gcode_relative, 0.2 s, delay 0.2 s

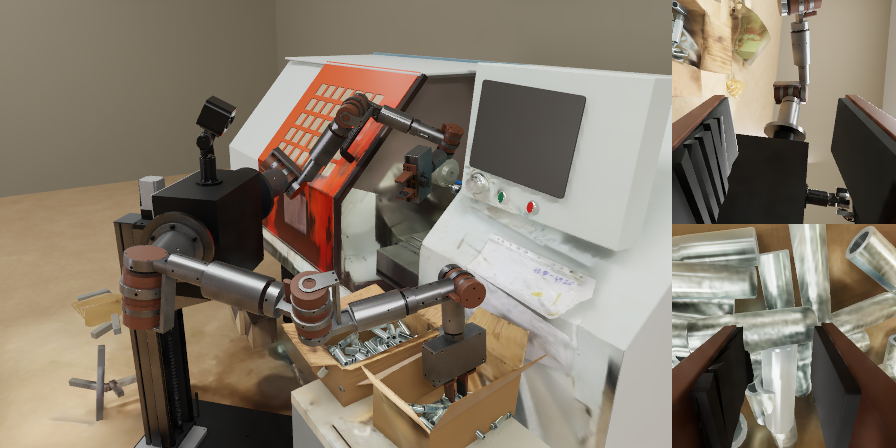R 765 -255 61, 10 2 -99, 70 71 9, 26. L 573 148 405, -34 -92 -18, -4 -17 98, 40. Base. Head 16 28. Camera 759 -1309 832, -23 91 -34, 97 25 0

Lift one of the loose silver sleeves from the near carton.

T1 G91 G1 X0.7 Y-1.0 Z8.1 A-0.1 B-0.1 C-0.1 S25.5
T2 G91 G1 X0.0 Y0.0 Z0.0 A0.0 B0.0 C0.0 S40.0
